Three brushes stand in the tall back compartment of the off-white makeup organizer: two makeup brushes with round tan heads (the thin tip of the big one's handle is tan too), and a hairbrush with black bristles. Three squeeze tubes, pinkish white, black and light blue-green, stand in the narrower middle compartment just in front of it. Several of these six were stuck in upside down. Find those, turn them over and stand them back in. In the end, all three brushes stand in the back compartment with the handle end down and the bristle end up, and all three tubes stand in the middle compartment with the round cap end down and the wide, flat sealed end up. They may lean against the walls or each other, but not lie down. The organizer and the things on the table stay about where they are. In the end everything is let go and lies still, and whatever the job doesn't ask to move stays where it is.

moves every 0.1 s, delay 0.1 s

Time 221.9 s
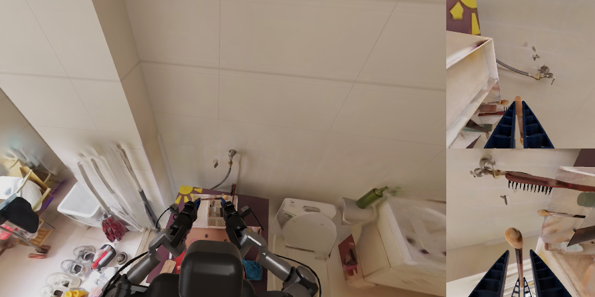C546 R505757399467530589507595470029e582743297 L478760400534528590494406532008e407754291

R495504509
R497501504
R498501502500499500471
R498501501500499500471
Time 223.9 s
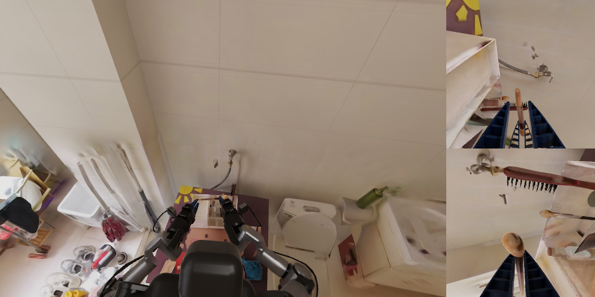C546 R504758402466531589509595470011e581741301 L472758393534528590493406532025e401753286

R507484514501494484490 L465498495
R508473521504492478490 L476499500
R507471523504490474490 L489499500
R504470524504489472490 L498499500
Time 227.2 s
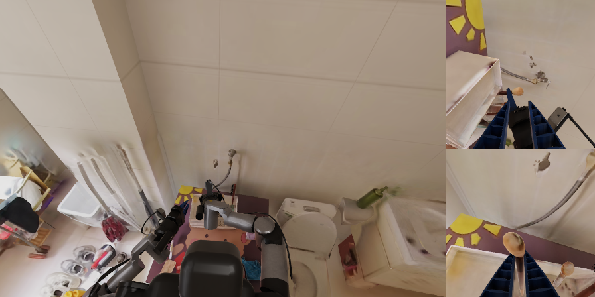C546 R491775417494563577598490515011e549711333 L462758393534528590494406532025e393748281

R500501500499500500517
R500500500499500500517
R500499501500500500513
R500498501
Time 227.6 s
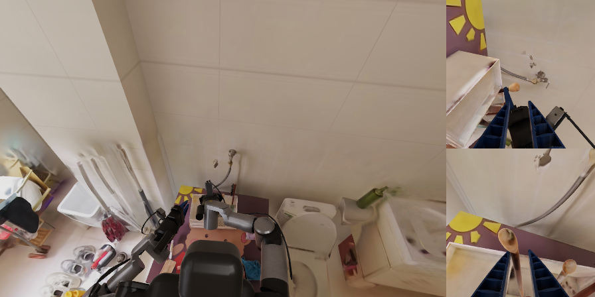C546 R491776417495564577598490515026e549711333 L462758393534528590494406532025e393748281

hold
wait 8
R500498498
R501496495
R502490486
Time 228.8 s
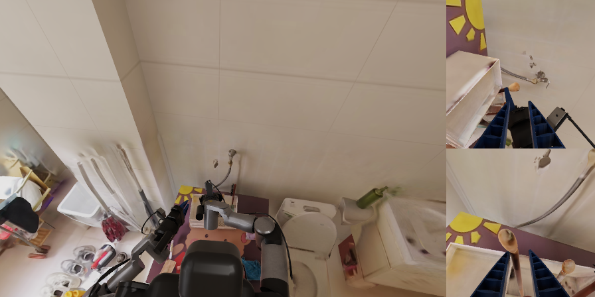C546 R491775416494564577598490515026e551710333 L462758393534528590494406532025e393748281

R504485479500500502500
R507485468500499506510
R513489460500500508510
R516502462499500508505
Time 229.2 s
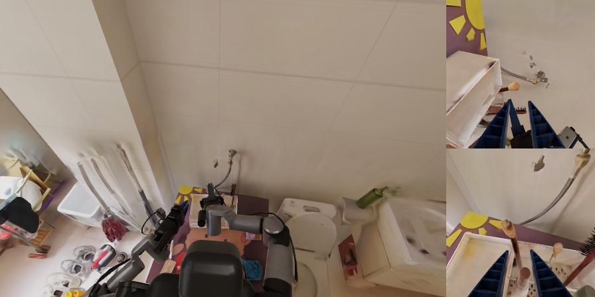C546 R493769406491563578599496515033e558709332 L462758393534528590494406532025e393748281

R514511469499499509500
R510512481499500505500
R505509490
R501504497
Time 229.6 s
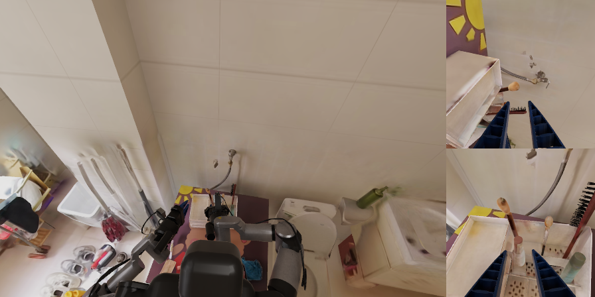C546 R497771396485561578599505515035e569711328 L462758393534528590494406532025e393748281

R501503498
R501503499
R501503499
R501503499
R501503499
R501503499
R501502499
hold
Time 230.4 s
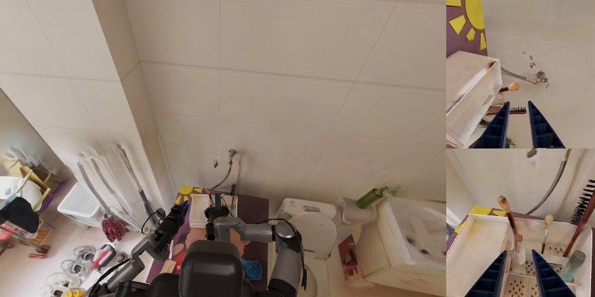C546 R497771396485562577599505515035e569712328 L462758393534528590494406532025e393748281

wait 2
R498504504499500501500
R497508508
R495512513500499501500
R494514516
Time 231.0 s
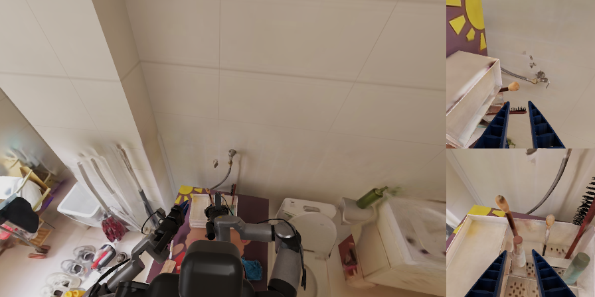C546 R496774399484562577599506516035e568713328 L462758393534528590494406532025e393748281

R496513513
R497510510
R497505505500499500472
R499501501500500500472
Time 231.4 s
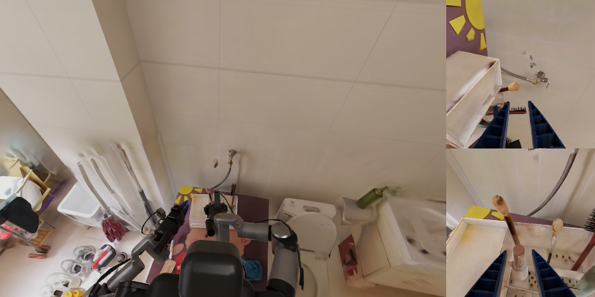C546 R495778403483562577598507516029e566715329 L462758393534528590494406532025e393748281

R499499500500500500484
R499499500500500500491
R499499500500500500491
R499499500500500500491
R499494501 L501500500500500500536
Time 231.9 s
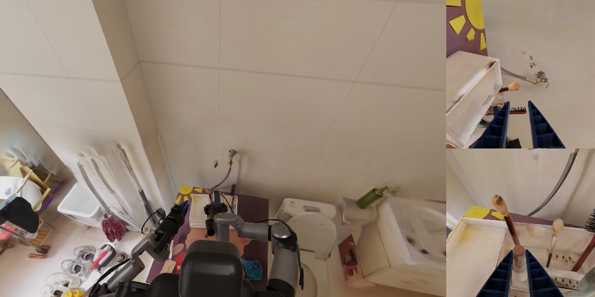C546 R495778403483562577599507516017e566714329 L462758393534528590494406532025e393748281

R499489502 L503500500500501500536
R501471504500500502490 L507500499499501500522
R504456505500501505490 L510500499499502500500
R513442504500505513490 L512499499499502499500
